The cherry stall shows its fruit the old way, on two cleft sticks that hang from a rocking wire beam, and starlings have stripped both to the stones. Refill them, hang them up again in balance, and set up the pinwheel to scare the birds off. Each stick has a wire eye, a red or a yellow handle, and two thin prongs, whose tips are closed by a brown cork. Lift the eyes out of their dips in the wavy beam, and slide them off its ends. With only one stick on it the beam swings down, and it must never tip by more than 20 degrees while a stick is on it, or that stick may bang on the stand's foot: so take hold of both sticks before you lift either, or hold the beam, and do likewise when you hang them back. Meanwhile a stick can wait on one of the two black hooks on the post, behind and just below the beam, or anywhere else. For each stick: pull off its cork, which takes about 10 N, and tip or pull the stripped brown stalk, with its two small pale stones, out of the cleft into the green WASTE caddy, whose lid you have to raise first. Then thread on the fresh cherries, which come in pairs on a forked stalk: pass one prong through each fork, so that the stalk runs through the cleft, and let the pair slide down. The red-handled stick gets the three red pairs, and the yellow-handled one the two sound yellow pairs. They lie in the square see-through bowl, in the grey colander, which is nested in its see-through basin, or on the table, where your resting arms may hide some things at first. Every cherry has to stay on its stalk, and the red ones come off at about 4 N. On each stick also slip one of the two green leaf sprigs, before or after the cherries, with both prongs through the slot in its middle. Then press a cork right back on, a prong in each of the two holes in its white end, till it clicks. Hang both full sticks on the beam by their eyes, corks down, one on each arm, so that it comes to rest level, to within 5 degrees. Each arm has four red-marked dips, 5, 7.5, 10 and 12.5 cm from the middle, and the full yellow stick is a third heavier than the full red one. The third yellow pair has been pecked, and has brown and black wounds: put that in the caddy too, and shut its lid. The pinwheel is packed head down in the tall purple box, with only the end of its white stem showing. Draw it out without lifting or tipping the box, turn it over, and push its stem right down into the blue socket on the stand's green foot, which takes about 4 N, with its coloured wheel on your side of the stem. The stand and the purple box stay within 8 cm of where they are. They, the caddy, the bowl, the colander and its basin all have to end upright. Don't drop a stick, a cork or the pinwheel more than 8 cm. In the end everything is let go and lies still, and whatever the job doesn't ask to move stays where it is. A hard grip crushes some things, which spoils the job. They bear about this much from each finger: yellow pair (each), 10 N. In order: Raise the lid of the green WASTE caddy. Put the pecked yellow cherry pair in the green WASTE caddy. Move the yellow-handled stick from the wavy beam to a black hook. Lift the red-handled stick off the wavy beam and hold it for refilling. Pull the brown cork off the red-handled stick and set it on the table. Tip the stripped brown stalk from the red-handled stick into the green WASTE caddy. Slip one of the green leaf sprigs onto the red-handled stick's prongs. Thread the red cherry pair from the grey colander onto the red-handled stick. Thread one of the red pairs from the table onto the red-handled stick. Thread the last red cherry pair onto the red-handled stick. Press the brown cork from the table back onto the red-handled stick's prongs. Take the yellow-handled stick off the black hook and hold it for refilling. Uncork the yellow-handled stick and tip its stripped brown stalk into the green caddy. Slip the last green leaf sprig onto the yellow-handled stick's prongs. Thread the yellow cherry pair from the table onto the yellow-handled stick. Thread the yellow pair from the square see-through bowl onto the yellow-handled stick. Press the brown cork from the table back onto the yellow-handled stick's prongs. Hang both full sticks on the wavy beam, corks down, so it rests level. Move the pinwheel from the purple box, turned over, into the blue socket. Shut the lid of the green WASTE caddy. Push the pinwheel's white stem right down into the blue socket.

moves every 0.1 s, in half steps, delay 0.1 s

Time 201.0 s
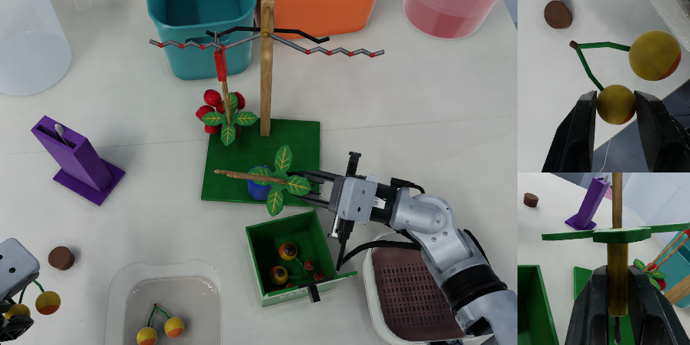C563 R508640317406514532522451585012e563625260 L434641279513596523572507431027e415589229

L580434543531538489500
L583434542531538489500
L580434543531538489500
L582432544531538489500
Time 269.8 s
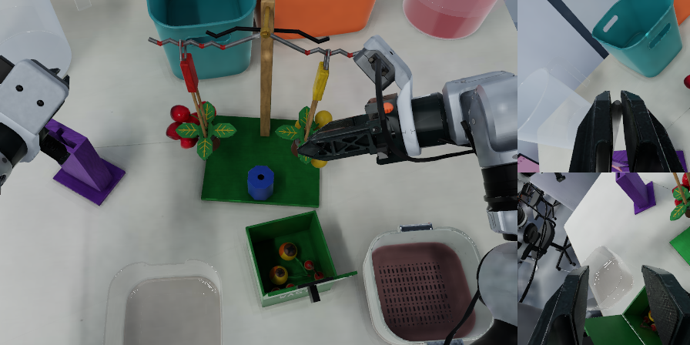C563 R512607311410542503533566568039e555592273 L448604335521531593564567463008e421612258

R500496500 L530508483514518539493
R500496500 L530506483516516540493
L530508485516516542493
L530506485516516542493
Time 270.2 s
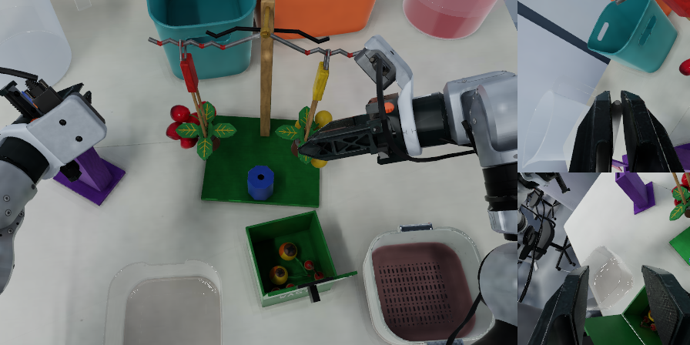C563 R512606311409542503533566568039e555592272 L454607332524530592544581462008e419611255

L527508486516516542493
L528508484516516540493
Re501490494 L528510484516516540493
Re501488494 L528508484516516540493
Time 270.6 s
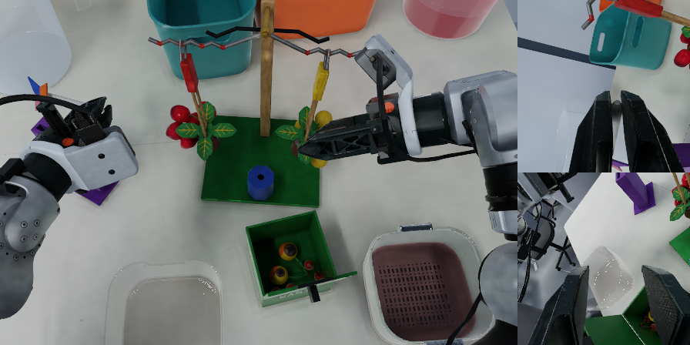C563 R512606311409542503533565568039e555592272 L459610329527529592518592465008e418609253

L527508486516516542493
R500506500 L527506486516516542493
L527508486516516542493
L527508486516516542493
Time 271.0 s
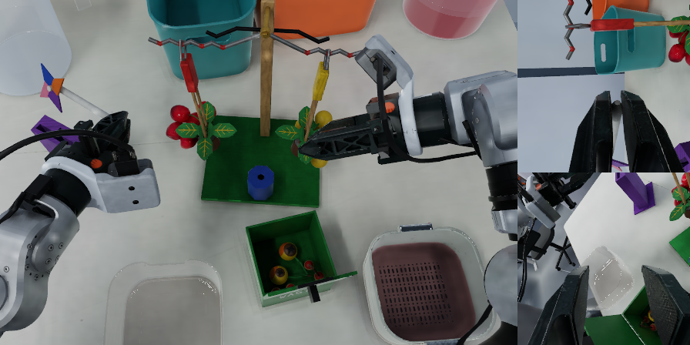C563 R512606311409542503533565568039e555590272 L465613325530529591491596472008e417607253

L527508486516516542493
L527508486516516542493
L528508484516516540493
L528508484516514540493
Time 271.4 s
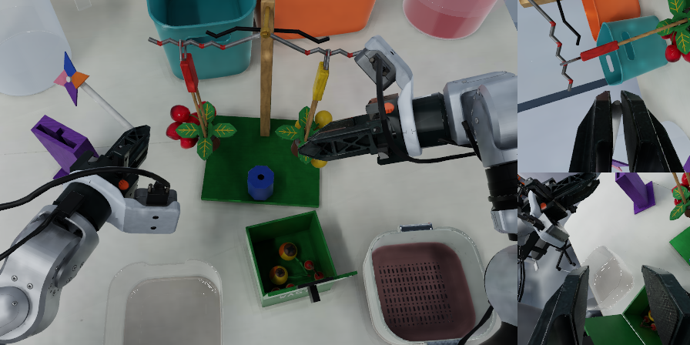C563 R512606311409542503533566568039e555590272 L470616322533530589465592483008e418606253

L527508486518514542493
L529510487518514542493
L531512487518516542493
L532512485516516540493
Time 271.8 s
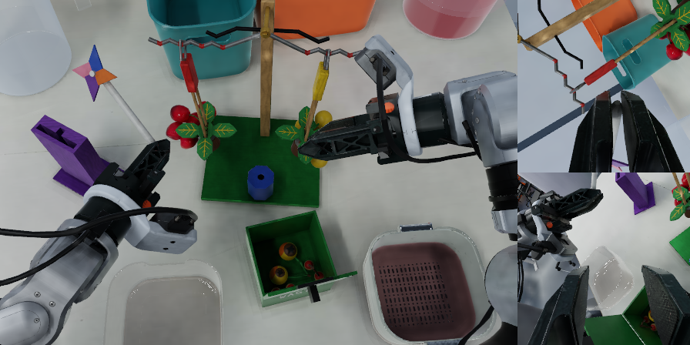C563 R512606311409542503533566568039e555590272 L475619319534530589442581495008e418605255

L530510485516516540493
R494502501 L532510485516516540493
R490504501500500498500 L531510487518516542493
R484506501 L531510487518516542493
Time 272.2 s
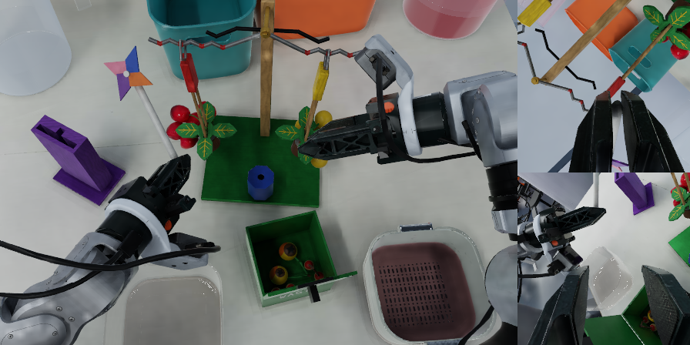C563 R512606311410543505534565568039e555590272 L480622316536531588424564509008e420604258

R480506498498498498500 L531510487518514542493
R478508498 L532512485516514540493e514510519
R480508500496496498500 L532512485516516540493e516510520
R482508500e489494505 L529508487516516540493
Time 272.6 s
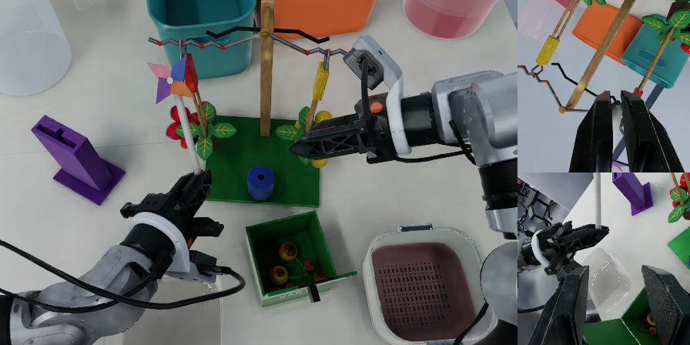C563 R509607311410544504534565568039e554590273 L485625313537533587412542522008e423604261

R484508501496498498500 L529504489518516540493
R492506501 L521504492512510527493
R492508501 L517506493510508525493
R488506499498498498500 L517506493510508523493
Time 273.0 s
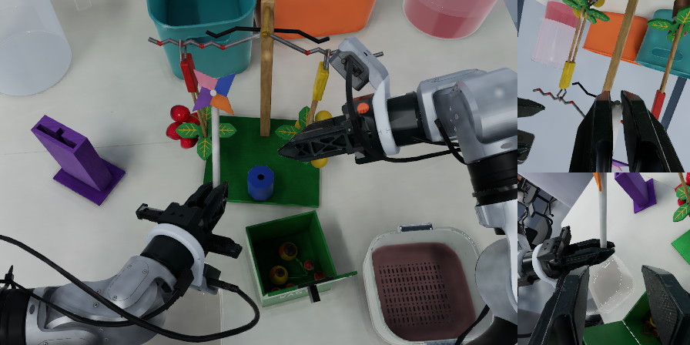C563 R507608311411545502535565568039e553590273 L489626311537534586408522531008e426603264

R488504499 L521504494512510523493
R490504499 L512502497509506515493
R492502499 L510500499507504513493
R492502499 L510500499507504513493
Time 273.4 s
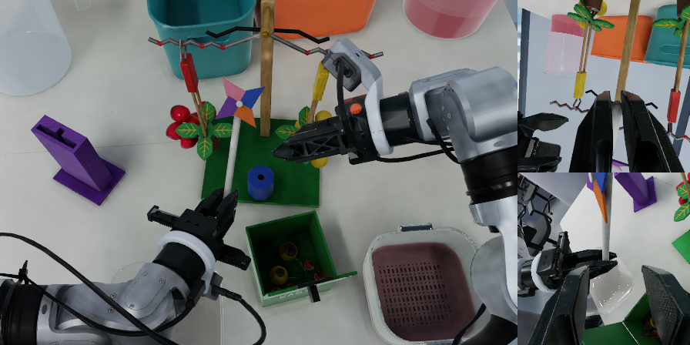C563 R506609312411546502535565568039e552590274 L491628310538535586408510537008e428603266

R490502499 L514500497509506515493
R488502499498498500500 L514502497509506517493
R490504499 L512500499507504515493
R494504499 L506498501505502509493
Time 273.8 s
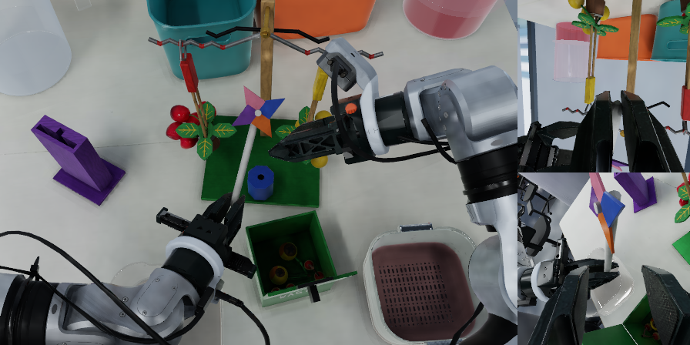C563 R504609312411546501535565568039e552590274 L494629308539535585409499542008e430602268

L502498504
L502496504
L502494504
L502494504
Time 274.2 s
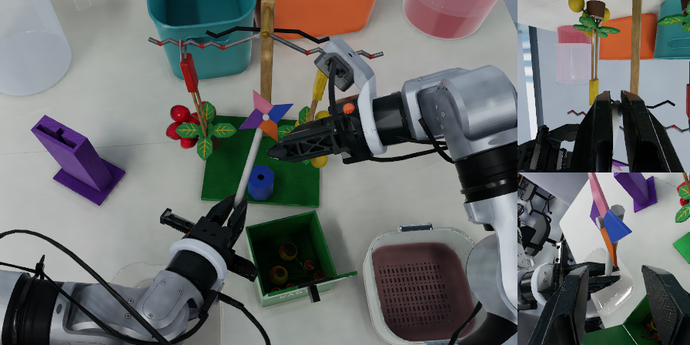C563 R504609312411546501535565568039e551590274 L494629308538536585409497542008e430601268

L502494504
L502494504
L502496502
L500498502
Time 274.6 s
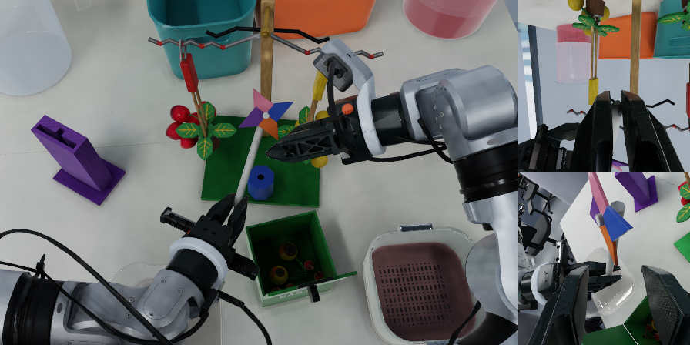C563 R504609312411546501535565567039e551590274 L494628308538535586409497542008e430602268

hold
hold
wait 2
R484508499502502502500
R472514497504504504500
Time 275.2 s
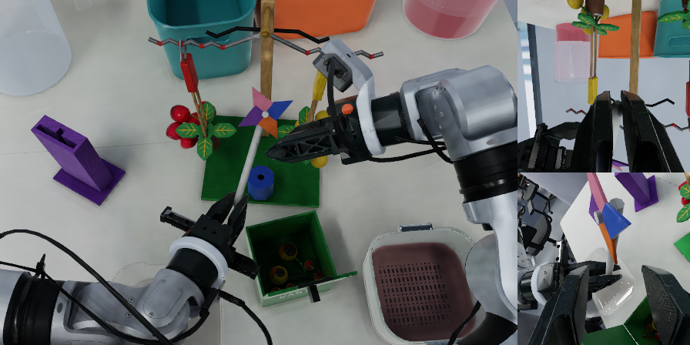C563 R504610312412547502536565567039e551591274 L494628309538535586409497541008e430602268

R466508493503502508500
R470498495503500506500
R474498498
R478500500
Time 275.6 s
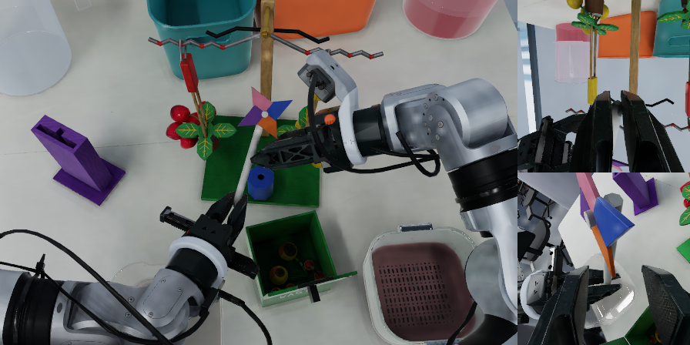C563 R499613312411545504536565567039e552593275 L494628309538535586409497541008e430602268

R484500499
R486498499
R486500499
R482502498e495518508
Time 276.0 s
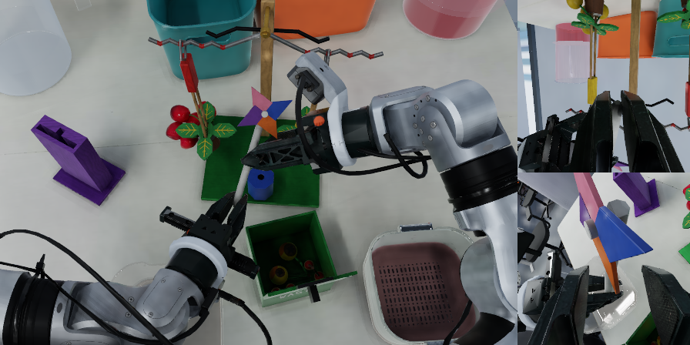C563 R497614312411545504536565567039e552595275 L494628309538535586409497541008e430602268

R480502498e495520508
R488498499
R496492502504500502462
R500496500502500500462
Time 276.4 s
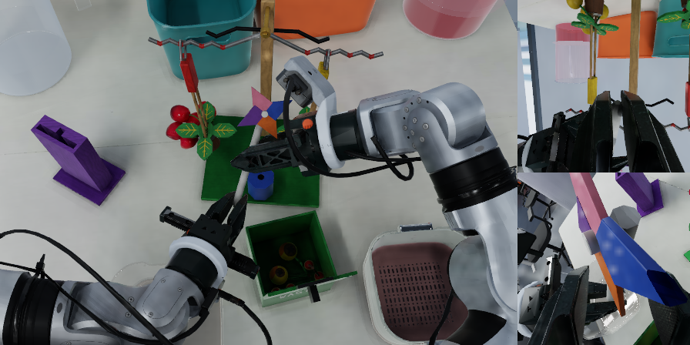C563 R494615312410544503535566567025e551597276 L494628309538535586409497541008e430602268

R500498500502500500476
R500498500502500500493
R500498500502500500493
R500498500502500500493
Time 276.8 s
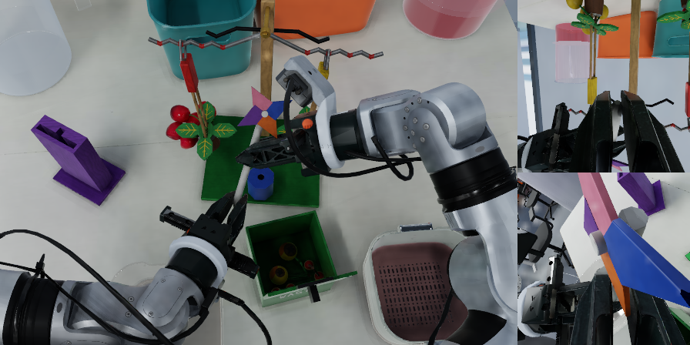C563 R494614311410543503534566567008e551597276 L494628309538535586409497541008e430602268

hold
hold
hold
hold
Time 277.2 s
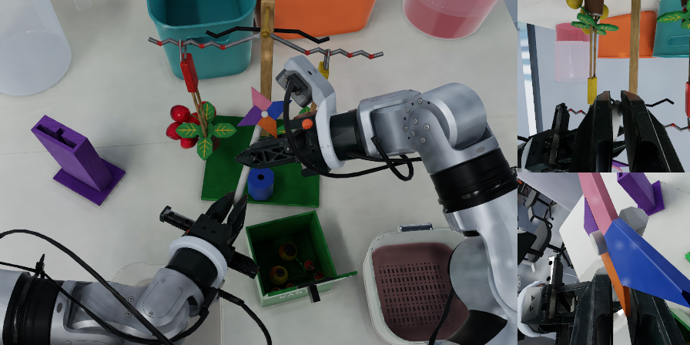C563 R494614311410544503534566567008e551597276 L494628309538534586409497541008e430602268

L500500500500500500523
L500500500500500500523
L500500500500500500517
hold
hold
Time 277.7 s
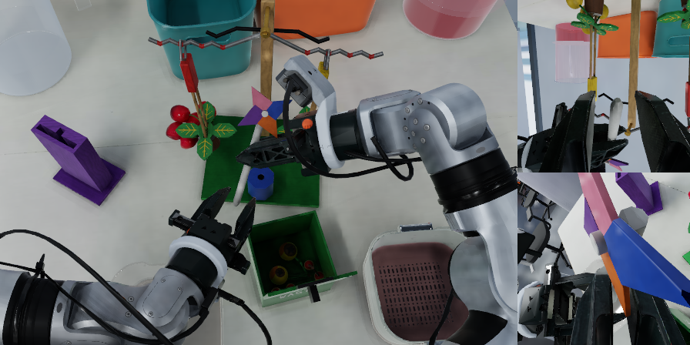C563 R494614312410544504535565567008e551597276 L494628309538534586409497541029e430601268

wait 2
L488492475496498496500
L475484447493498493500
L475482442491500491500
L485498465481498484500
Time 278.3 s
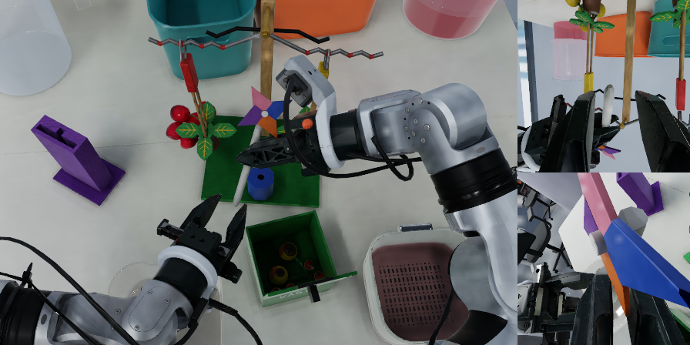C563 R494614312410544504534565567008e551597276 L490626303537535586408501540029e427601266

L493516489472494477500
R503516510515502493493 L493526507466492471500
R506534521528502484493 L497526516467490469500
R507544529540504480493 L496526522467490469500
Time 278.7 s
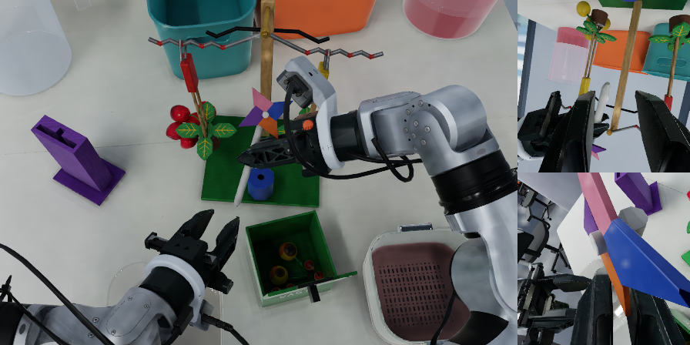C563 R495617313412546507537560571008e552598276 L489629302540544581408521534029e424601263

R505546531544504478493e514530495 L498526522467490469500
R507544533544504480493e515532493 L496526522465490469500e493522491
R505538535546502480493 L496526524465490469500e493522493
R505534535548502480493 L496522524467490469500
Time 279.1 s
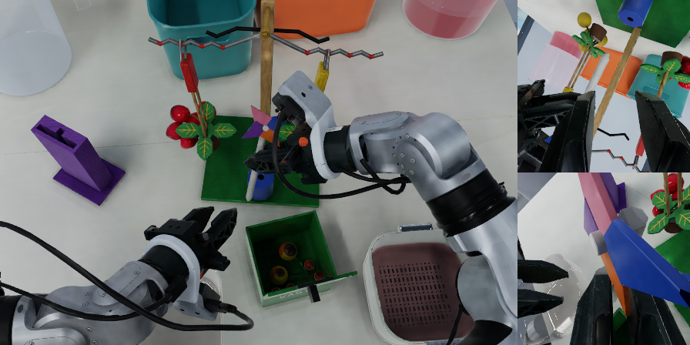C563 R496627317418554519544538581008e555603274 L489634306543552574412544521029e423604261

R507538535548504478493 L500522522467492469500
R507542537546504480493 L500524520467492469500
R507544539544502480493 L500526518467492469500
R504548543532502485493 L500524518467492469500
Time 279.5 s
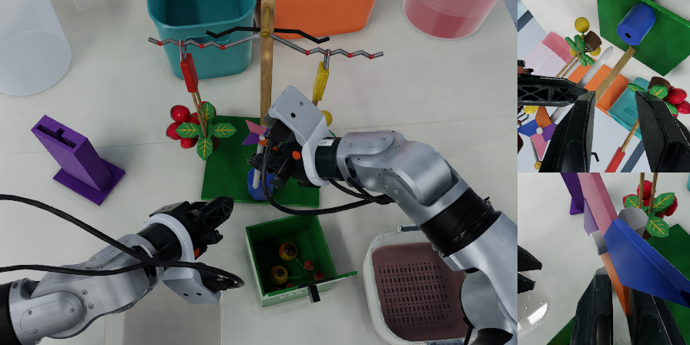C563 R498636323425556535549512586008e556607274 L488637309549557566421561506029e423607261

R496548542521500490493 L500524518465490469500
R497532530511500495493 L500522520465492469500
R505516516506502497493 L500522520465492467500
R504502504 L500522520467492467500
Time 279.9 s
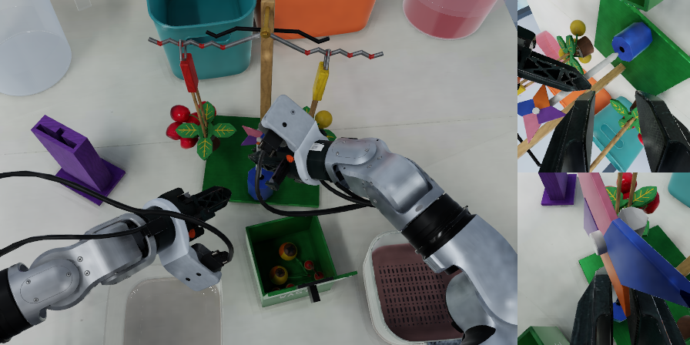C563 R498642328427556540549503587008e555611274 L488641313555560558433574487029e423609261

L500522518467490467500
L500520518467492467500
L500518520465492467500
L500516520465492467500
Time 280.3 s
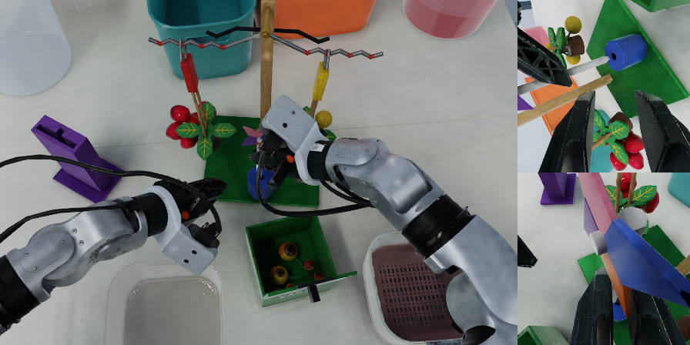C563 R497642328427556539549503587008e555611274 L487646317562560550449580467029e425612262

L502516520467490465500
L500514518469490467500
L501510516472492471500
L501506514478494476500
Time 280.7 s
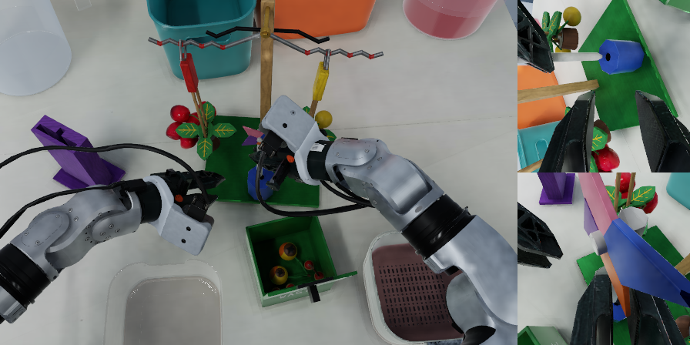C563 R498642328427556540549502587008e555611274 L487650321570558542467579448029e428616264

L503500508488498483500
L503500506489498485500
L503500506488498483500
L505504509484496480500
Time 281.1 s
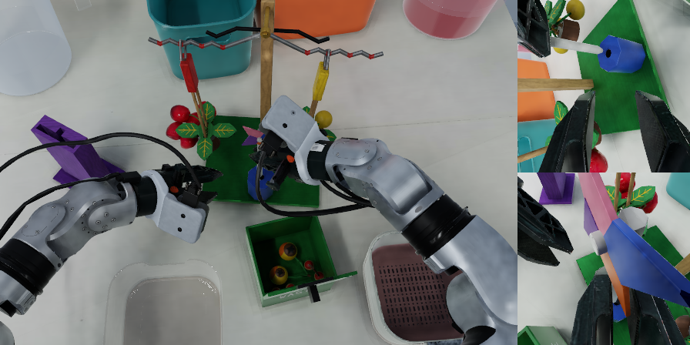C563 R498642328427556540549502587008e555611274 L487651322573556540473577442029e430617266

L503504510482496480500
L501498506489498487500
L502494502495500491500
L504492498
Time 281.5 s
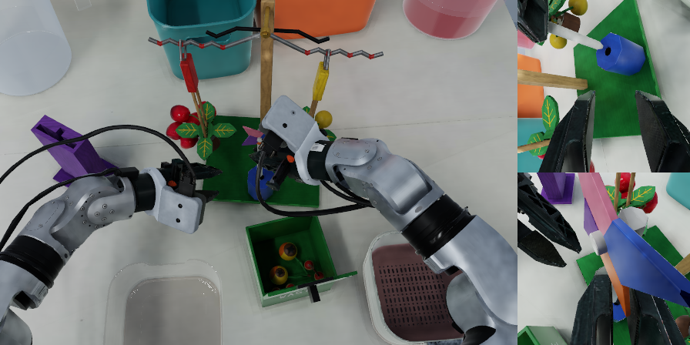C563 R498642328427556540549502587008e555611274 L487652324576554538479574436029e432619267

L504492498
L506492497
L506492499
L504494498
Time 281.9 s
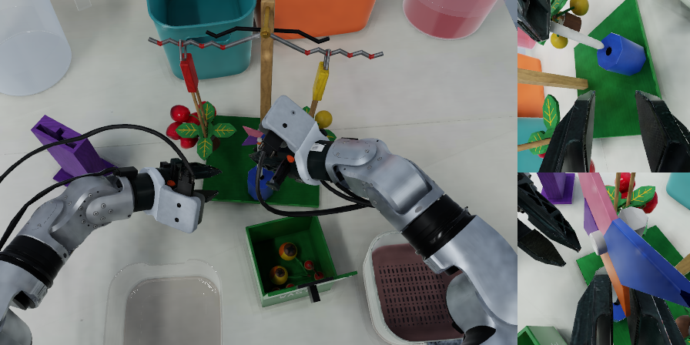C563 R498642328427556540549502587008e555611274 L487652324576553538480574436029e432619267

L504496498
L502496500
hold
hold
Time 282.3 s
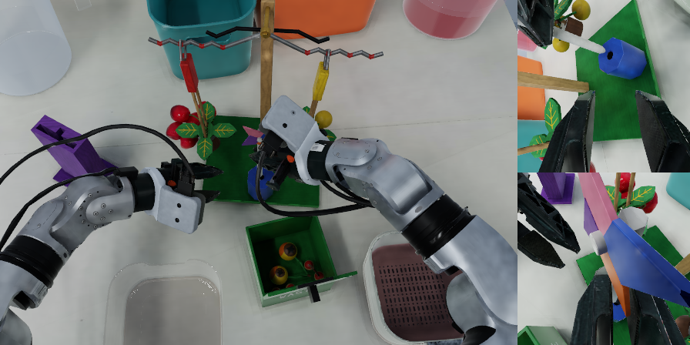C563 R498642328427556540549502587008e555611274 L487651323577552537480574436029e432619267

hold
R502504504
R503508508
R503510510
R500510504
R498506500
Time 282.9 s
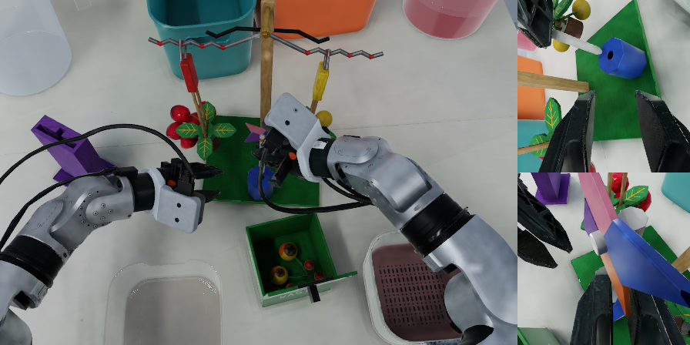C563 R498643330428555541550501587008e555611275 L487651323577552537480574436029e432619267

R496504498
R496504498
R498504498
hold
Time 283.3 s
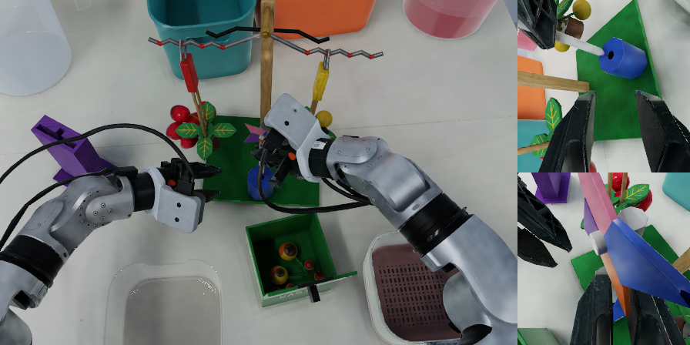C563 R498643330428556541550501587008e554611275 L487651323577552537480574436029e432619267

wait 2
R498504498
R498506496
R498512496
R498514498
R500514502
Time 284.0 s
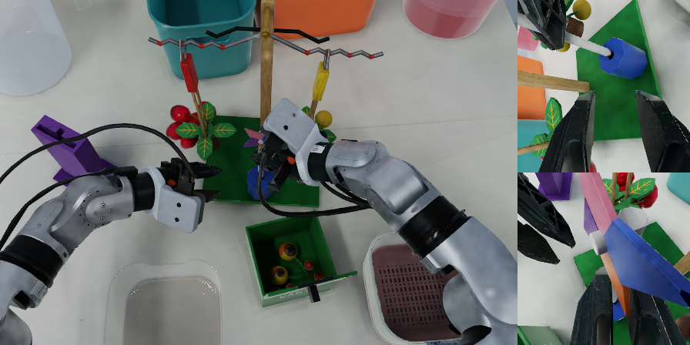C563 R498646329427556540549502587008e554612274 L487651323577552537480574436029e432619267

R500514502
R500516502
R500516500
R500512500
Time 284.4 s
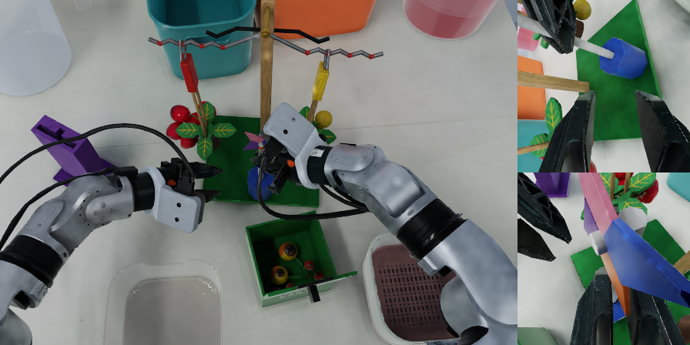C563 R498648329428556541550501587008e554613274 L487651323577552537480574436029e432619267

R500504500
R500502500
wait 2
R504504502
R509510507
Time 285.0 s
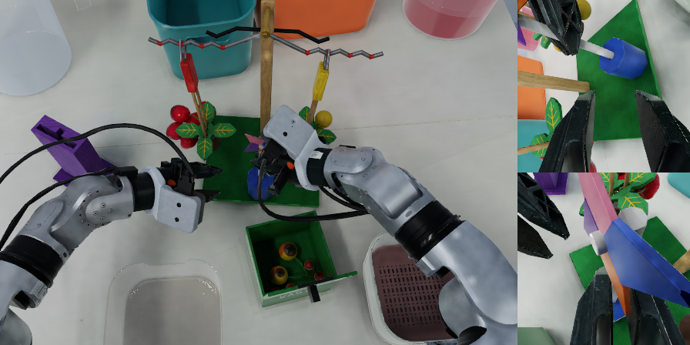C563 R498649329428556540550501587008e554614274 L487651323577552537480574436029e432619267

R508522505
R508532505
R506524503
R504526502
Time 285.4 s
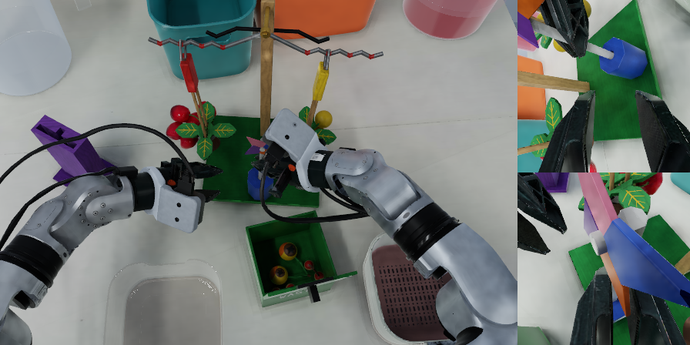C563 R498651329426555539548502588008e554616274 L487651323577552537480574436029e432619267

R504528500
R506528503
R506520503
R506518503
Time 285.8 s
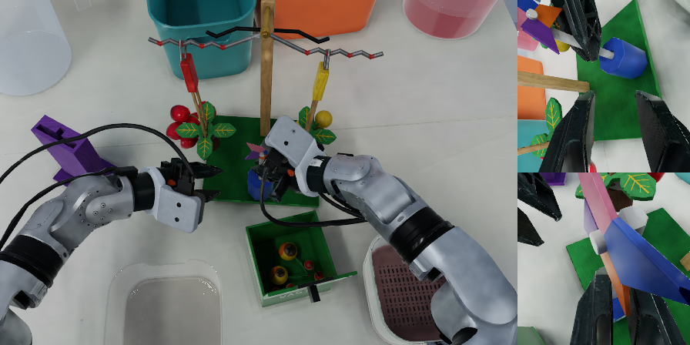C563 R498655329426555539548502588008e553618274 L487651323577552537480574436029e432619267

R506520501
R504524500
R504524500
R504524500
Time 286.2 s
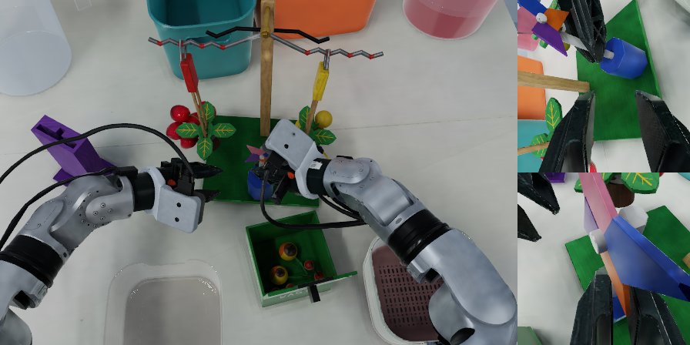C563 R498656329425554539547502588008e553618274 L487651323577552537480574436029e432619267

R506524501
R508522499496504496493
R508522499496504496493
R508522499497504494493
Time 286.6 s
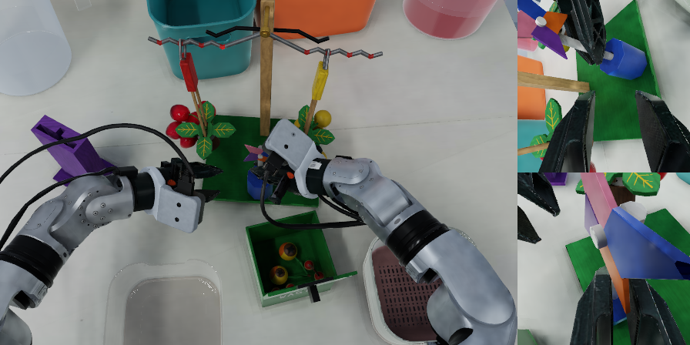C563 R498656330424552539547501588008e553619274 L487651323577552537480574436029e432619267

R508522499497504494493
R508524499497504494493
R508522499497504494493
R508522499497504494493
R508522499495504493493
R508522499495504493493
R508524499495504493493
R508522499497504494493
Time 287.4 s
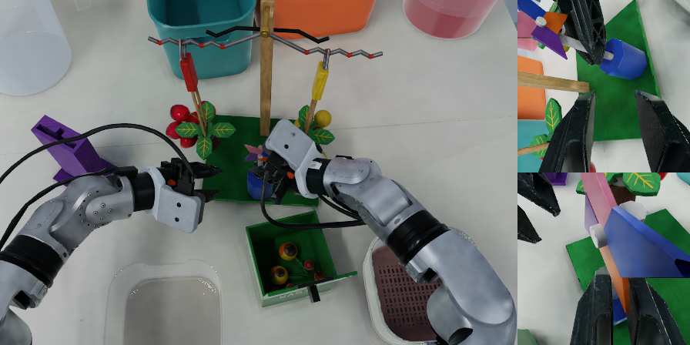C563 R498656330424552539547501588008e553619274 L487651323577552537480574436029e432619267

R508522499497504494493
R504512496497504494493
R503500494497504494493
R505502494497506494515
R504504496496504496515
R504502498496502500512
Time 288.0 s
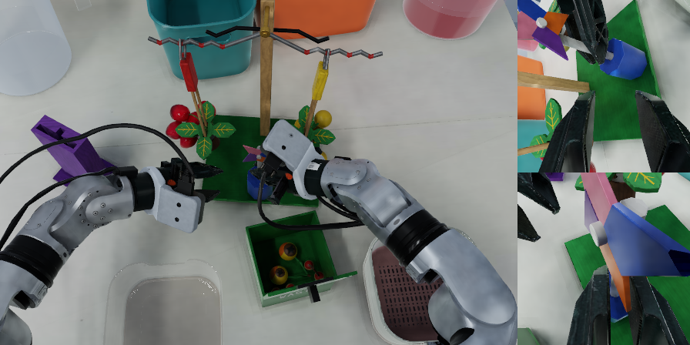C563 R498657329427556540549501587020e553618274 L487651323577552537480574436029e432619267

hold
hold
hold
hold
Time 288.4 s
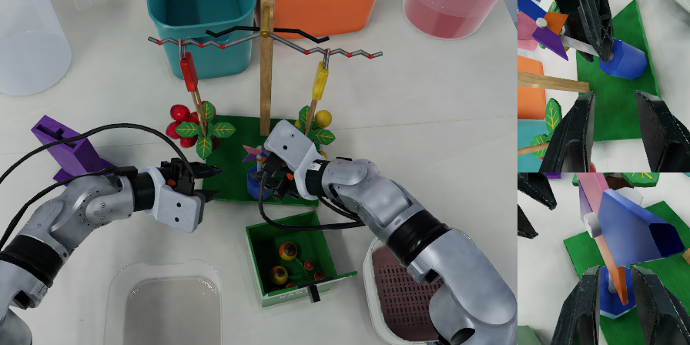C563 R498657329427556540549501587022e554618274 L487651323577552537480574436029e431619266

R521482486 L487492487500500500507
R541466472 L474484476500500500507
R554454461 L465478465
R531464469 L480484472
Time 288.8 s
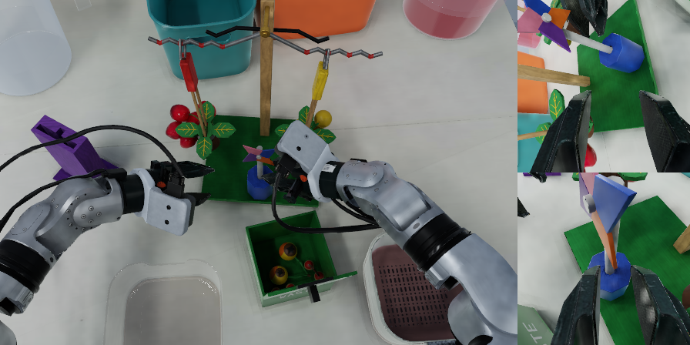C563 R505653326428557541550501587022e558615271 L482649321576553538480575436035e428617264

R520460462500490496505 L481482470498502498507
R516452453499484490505 L475480468498502498507
R529444448499482484500 L461478462
R519442444498478482507 L464474459500500498508
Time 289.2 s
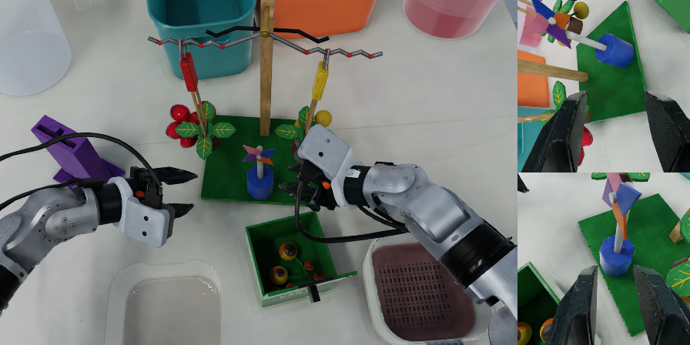C563 R510644319429560536544498590026e564608266 L477645316576553538480574436042e422614258

R515444441498474480507 L464472455500502498507
R513454447498478482500 L469476461
R517456449498478480507 L486484477
R519452447498478476506 L497496488
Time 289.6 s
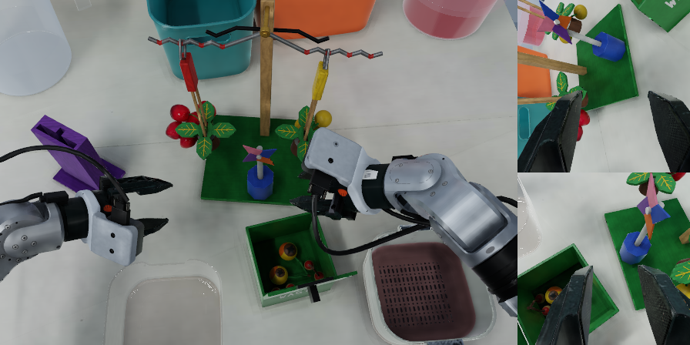C563 R513635309431568525530496595035e566600262 L471641310576553538480575436048e418611253

R518454453498480478500 L501502494
R519460449496480478507 L498502496
R521462444496478478507 L498502498
R521464448498480478500 L498502498
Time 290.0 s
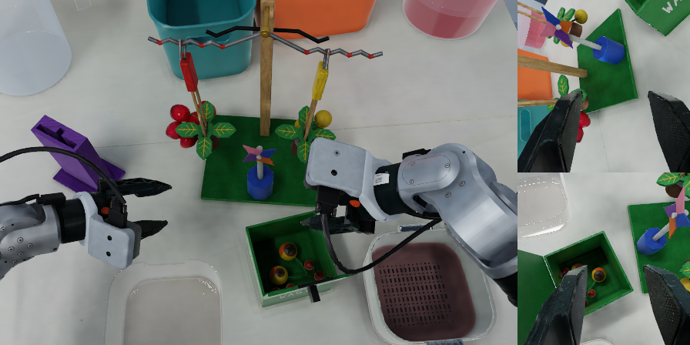C563 R516625300438577514514493599044e567595259 L471640310576552538480575437048e417610252

R518476439498482480505 L498504498
R514484431498482480500
R515488421498482480500
R509494447499488486500
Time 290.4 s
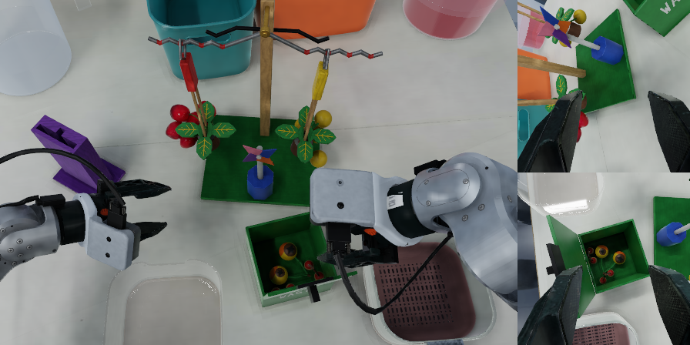C563 R518620288446584507500493600049e568592255 L471641309577552537480574436048e417610252

R507522463497492490500
R503546466497492492500
R502568476499494494500
R499578488
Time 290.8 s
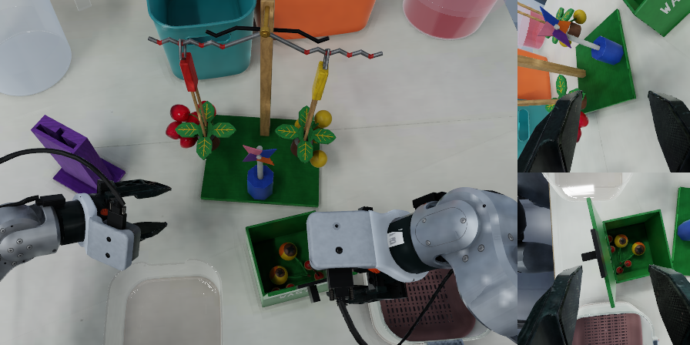C563 R520626281451587504495493600049e569591251 L471641309577552537480574436048e417610252

R497564516498500500495
R493542535498500502495
R491526553500502500493
R496522564500506500495
